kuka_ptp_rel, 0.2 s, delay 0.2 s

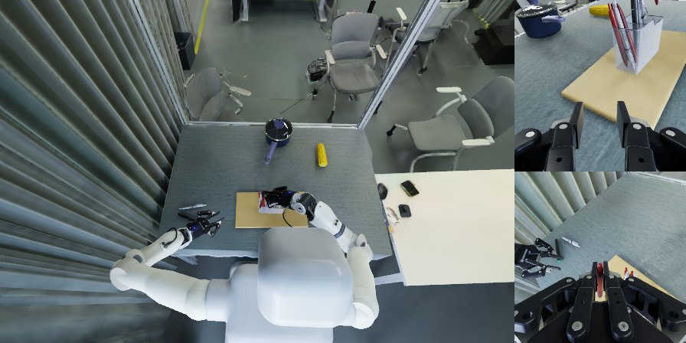R joints -36 -17 45 -107 34 12 59, 414 40 273, 40 73 -56, 73 -62 -28, 10. L joints -28 62 -80 -88 -46 -8 27, 356 257 121, 60 -71 -37, -79 -60 -13, 34. Camera 2 47 1259, 47 3 -88, 3 -100 -2

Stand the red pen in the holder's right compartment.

R: PTP_REL {A1 -0.64, A2 -3.16, A3 -0.47, A4 -0.23, A5 0.21, A6 -2.85, A7 0.19}
R: GRIP(0.0)
L: PTP_REL {A1 -4.31, A2 -0.15, A3 -0.65, A4 3.70, A5 -1.67, A6 -5.73, A7 -6.09}
L: GRIP(34.4)
